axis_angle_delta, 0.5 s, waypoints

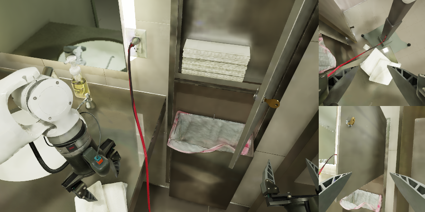R 419 -198 207, 96 18 20, 17 -98 6, 84. L 337 246 132, -9 -27 -96, -88 47 -5, 76. Camera 78 64 712, 69 10 -72, 15 -99 0

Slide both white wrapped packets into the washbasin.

left position: -0.8 0.0 -0.6; rotation: 0.88 0.34 -0.33 3.8; gripper: 7.6
